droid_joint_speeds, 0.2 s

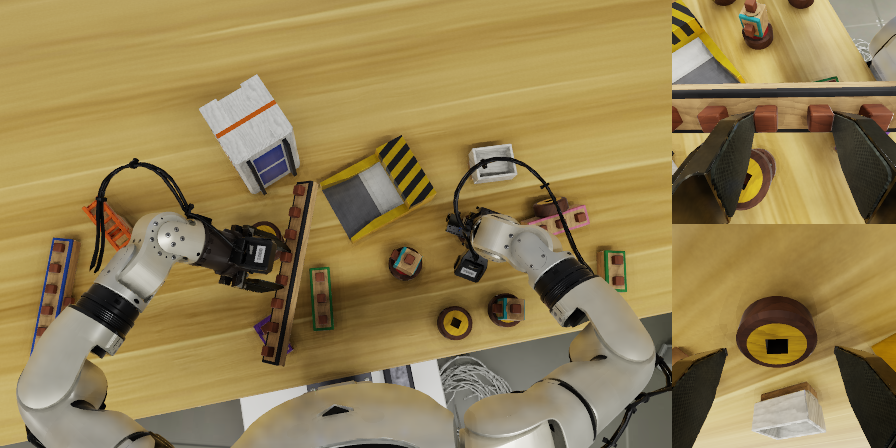R joints -19 -58 44 9 -59 -27 52, 250 -256 33, 23 -13 -97, 52 85 1, 68. L joints -48 53 -66 6 -29 1 -65, 231 47 134, -25 -66 -71, -94 35 1, 45. Camera 126 -11 894, 19 -4 -98, -18 -98 0

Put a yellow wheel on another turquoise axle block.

[-0.01, 0.06, 0.03, 0.09, -0.06, 0.01, -0.05, 0.15, 0.00, 0.00, 0.00, 0.00, 0.00, 0.00, 0.00, 1.00]
